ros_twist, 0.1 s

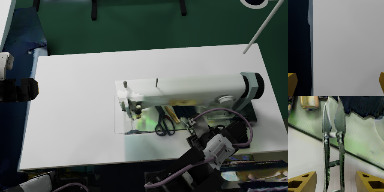R 166 -329 21, 43 17 -88, 45 -89 4, 42. L 276 259 310, 48 0 -88, -2 -100 0, 94. Camera -29 -103 885, 41 -3 -91, -7 -100 0

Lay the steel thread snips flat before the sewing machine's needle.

right_twist: {linear: {x: 0.011, y: 0.010, z: -0.028}, angular: {x: 0.06, y: 0.04, z: 0.02}}
right_gripper: {position: 0.041}
left_twist: {linear: {x: 0.000, y: 0.000, z: 0.000}, angular: {x: 0.00, y: 0.00, z: 0.00}}
left_gripper: {position: 0.094}
